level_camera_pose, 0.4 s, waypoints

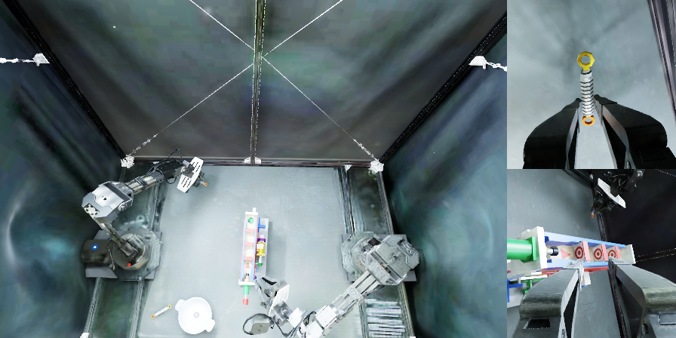R 37 969 103, -62 36 70, 15 -82 56, 22. L -205 1195 532, 21 96 17, 46 -25 85, 10. Camera 1244, 2 89 45, 100 -2 0
R509742276438536570515418556022 L449799383521596517546475585010

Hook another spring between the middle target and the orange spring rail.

L450798381529591531564458564000
